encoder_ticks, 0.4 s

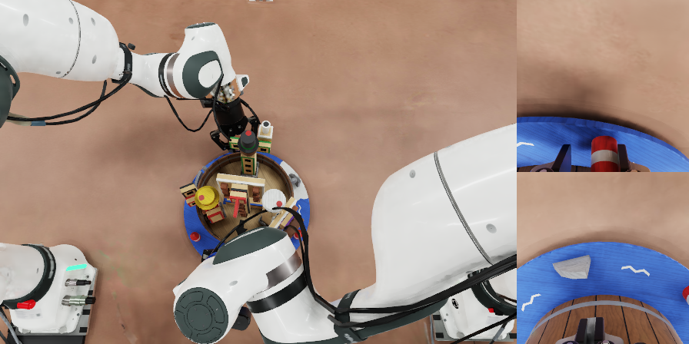R joints 54 26 39 -115 -40 126 -51, 45 56 115, 26 -4 -96, 19 98 1, 9. L joints -27 38 -19 -107 -24 127 -47, 339 55 39, -49 -23 -84, 38 -92 3, 40. Camera 0 1 849, 32 1 -95, 1 -100 0
2660,2346,2494,740,1590,3476,1463,9,1740,2480,1837,829,1778,3493,1509,40

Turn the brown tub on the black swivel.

2670,2375,2489,779,1602,3460,1473,0,1803,2330,1814,579,1613,3612,1516,40
